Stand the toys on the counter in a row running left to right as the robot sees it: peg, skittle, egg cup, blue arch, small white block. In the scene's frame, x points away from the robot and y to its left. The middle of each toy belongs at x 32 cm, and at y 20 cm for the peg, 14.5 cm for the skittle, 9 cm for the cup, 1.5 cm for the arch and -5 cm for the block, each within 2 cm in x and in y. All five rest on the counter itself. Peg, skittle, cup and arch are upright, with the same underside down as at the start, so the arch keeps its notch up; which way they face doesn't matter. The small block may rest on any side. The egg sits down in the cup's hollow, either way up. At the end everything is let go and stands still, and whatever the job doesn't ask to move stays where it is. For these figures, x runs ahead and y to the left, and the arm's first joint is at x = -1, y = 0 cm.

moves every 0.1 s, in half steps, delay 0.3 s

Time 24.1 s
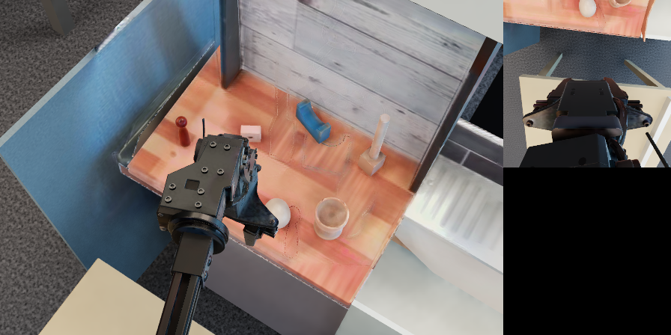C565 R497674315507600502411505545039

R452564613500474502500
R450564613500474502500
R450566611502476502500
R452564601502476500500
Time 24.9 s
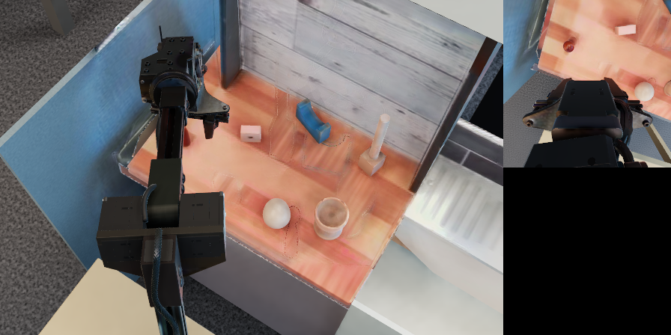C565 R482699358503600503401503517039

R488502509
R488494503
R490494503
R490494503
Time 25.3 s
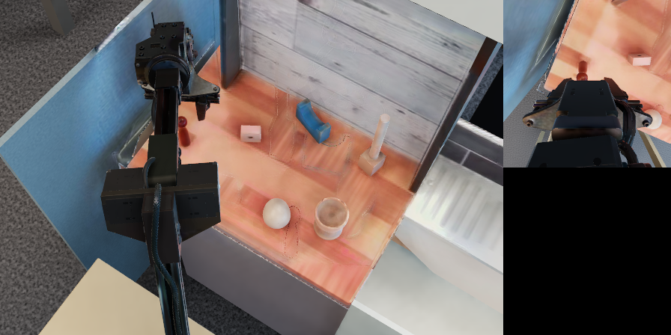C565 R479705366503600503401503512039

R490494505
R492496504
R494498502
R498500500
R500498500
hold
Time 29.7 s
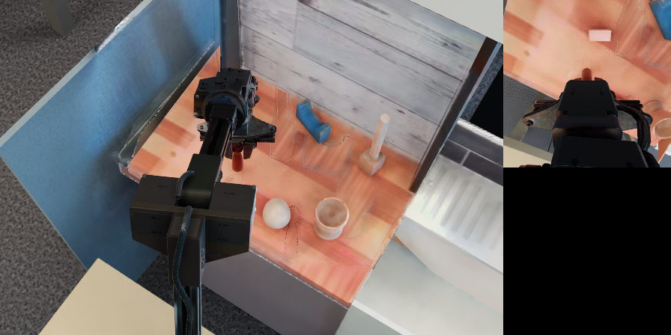C565 R499711354502600502400502507016

R502518498498500500523
R502512498500500500523
R500508500500500498518
R502506500
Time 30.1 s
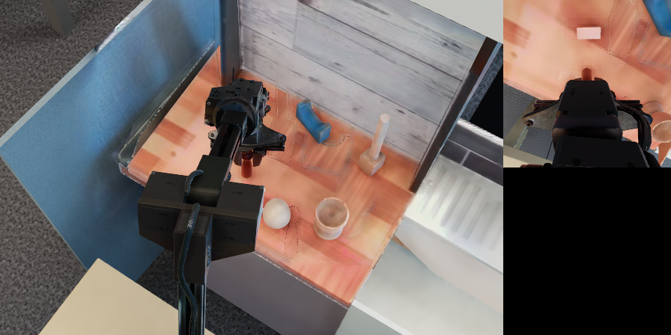C565 R501714353502600503400502509018

R502506500
R502506498
R502504500
hold
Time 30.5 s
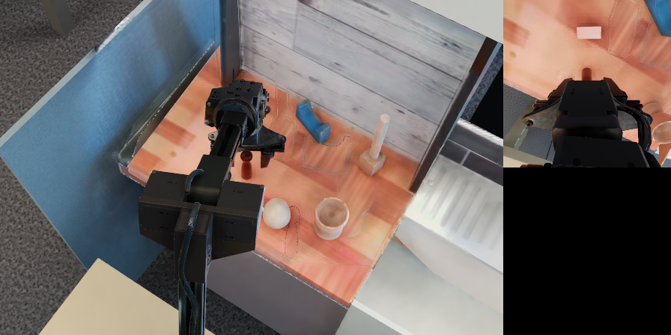C565 R501715353502600503400502508037

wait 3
R498472502
R498442504
R493452516500500500514
R488464537504500500514
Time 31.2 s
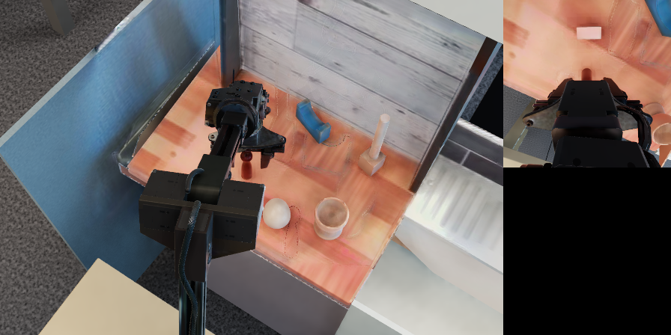C565 R501715353502600503400502508037

R493508556500502500507
R498538578
R507554560498504500500
R516552537498506502500
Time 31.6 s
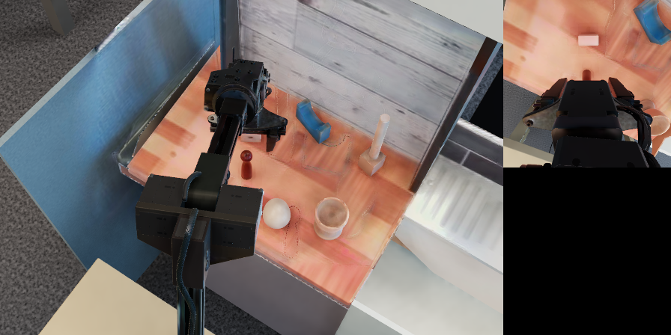C565 R501708358502600505400502509050

R511526519
R506504508
R502496502
R500494502
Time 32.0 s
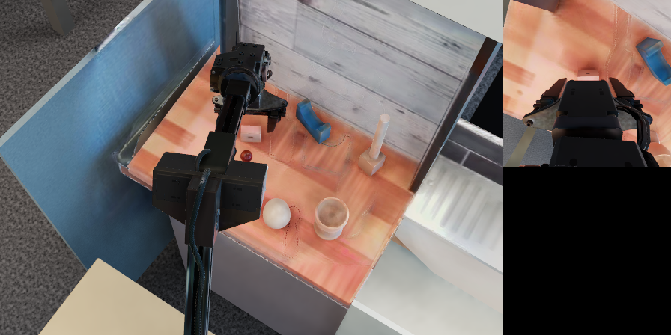C565 R501717368502600504400502509051

R500494502
R500494504
R502494504
hold
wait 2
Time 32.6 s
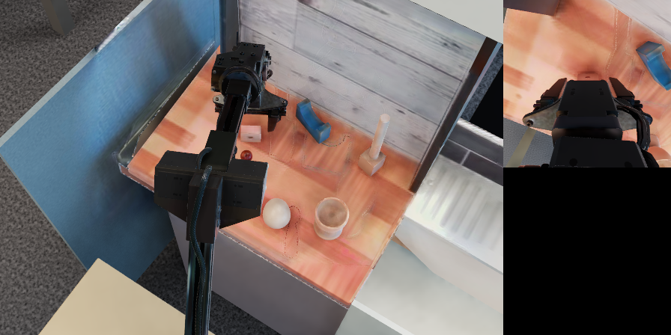C565 R502717369502600504400502509051

R500522496
R498544492
R498546494
R499544490
R500524494496500500460
R500512494496500500460
R502506496498500500464
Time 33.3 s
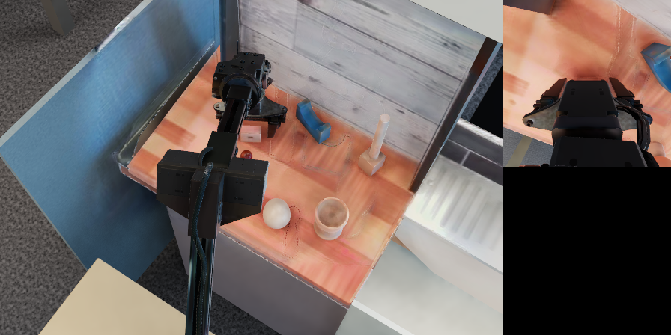C565 R502723369502600505400502510051

R500504498500500500472
R500504498500500500472
R500504498500500500472
R500490498
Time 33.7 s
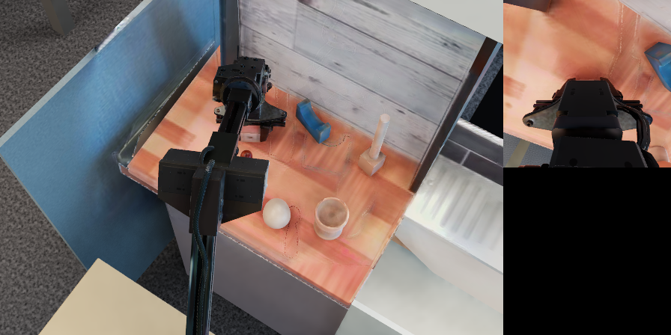C565 R502725368502600504400502510029

R500476498
R500458500
R500444504
R498458506
R500478506
R500490502
R500494502
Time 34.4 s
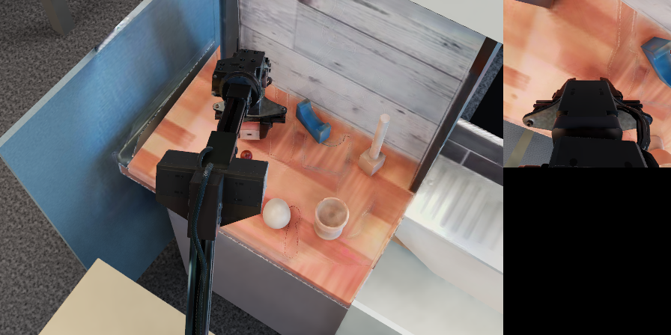C565 R501720368502600502400502509029

R500494500
R500492500
R500494502
hold
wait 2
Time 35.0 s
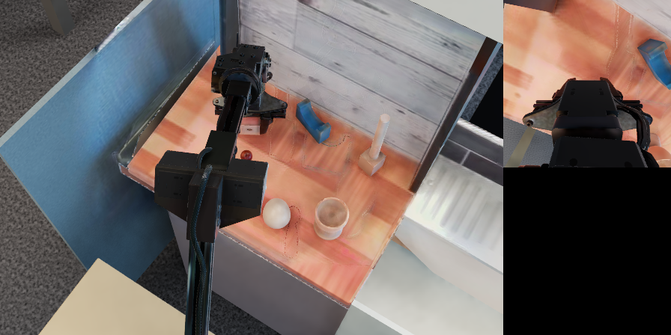C565 R501718368502600503400502509029

hold
R502480500502496500490
R506458498500492500490
R524432491500480500490
R545418487504470500490
R565428472502464500490
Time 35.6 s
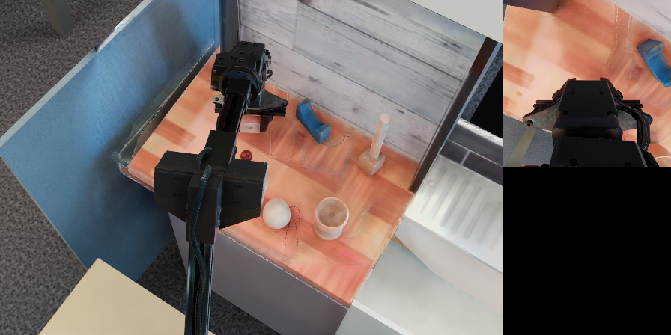C565 R501716368502600502400502509029

R576440462502460500490
R581460449500458500490
R583472441500456500490
R579488436500456498490
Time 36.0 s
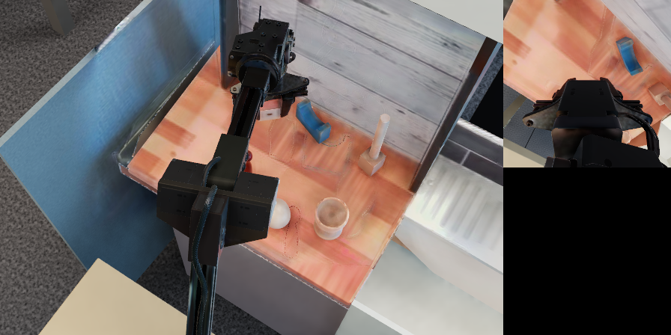C565 R509701365501600504401502486029

R578496434502458498490
R572510424502456498490
R566522422504460498490
R555542417500462498490
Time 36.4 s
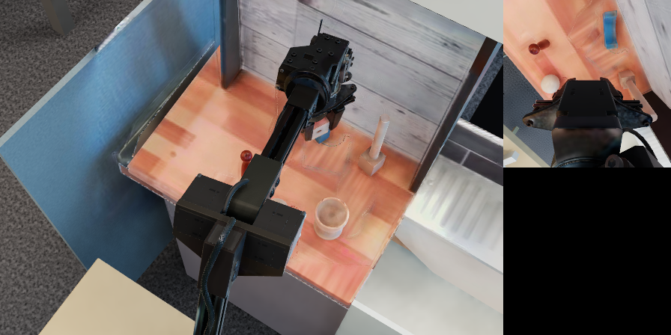C565 R524696354499600503412501453029

R546558419500464498490
R528584426498470500490
R516602435496478502490
R508592458498486502490
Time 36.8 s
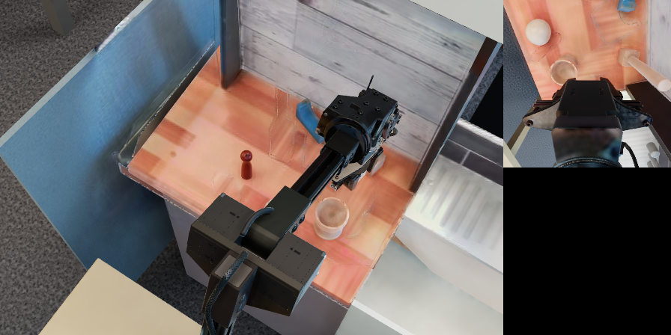C565 R534702340499600505431503428029

R501582474496494502490
R497560488
R496542492
R498530494
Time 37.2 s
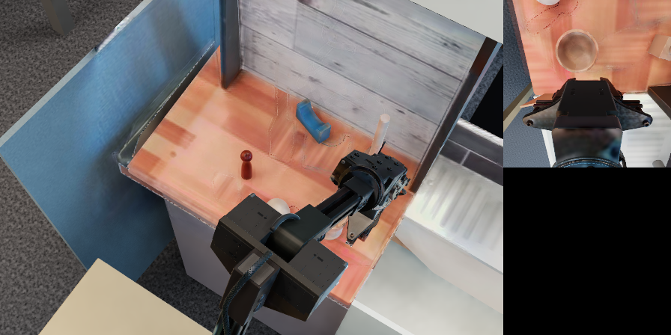C565 R538717330499600505441504419029

R498520496
R498514496500496500523
R498510496500496500523
R500508496500496500519
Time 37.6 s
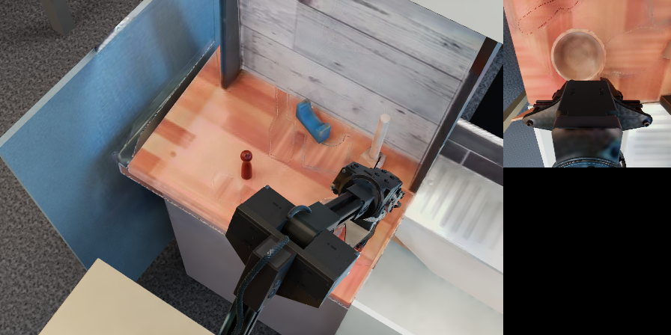C565 R538723329499600504441503419029

R500508496
R498506498
R498506498
R500506496
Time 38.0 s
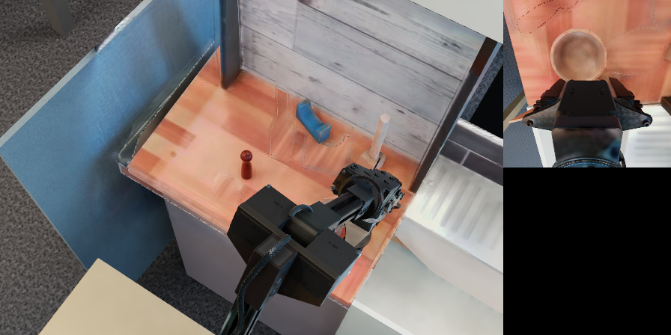C565 R538724329499600504442503419051

R500504498
hold
hold
hold
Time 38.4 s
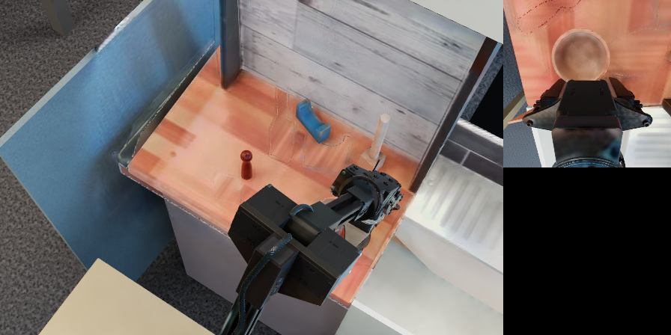C565 R537725329499600504443503418051

hold
R500472502
R502444504502500500500
R488436497500512500500
R472432494500524500500
R460444494500550502500
R456456494500570500500
